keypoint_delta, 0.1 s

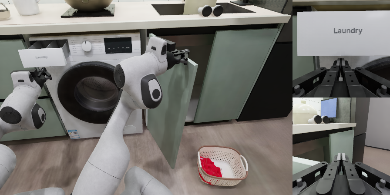R 160 283 654, 74 6 67, 67 0 -74, 2. L -524 420 747, -13 0 99, 99 0 13, 2. Camera 1157, 0 62 78, 100 0 0

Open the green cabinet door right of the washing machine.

R500492500503501496497501503 L500506500496500499505500500
